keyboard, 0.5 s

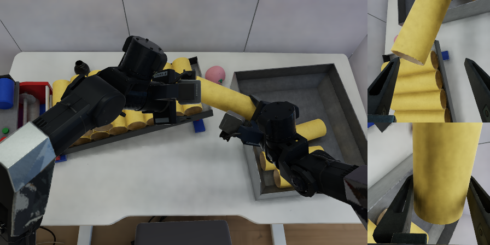R 164 642 377, -22 48 85, 31 -79 53, 54. L 15 573 358, 66 66 36, 4 44 -90, 77. Camera 863, 1 88 47, 100 -1 0

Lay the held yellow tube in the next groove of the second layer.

R> a5 r9 s5 i1 q7 l4 x13 L> d12 r6 s3 e5 j1
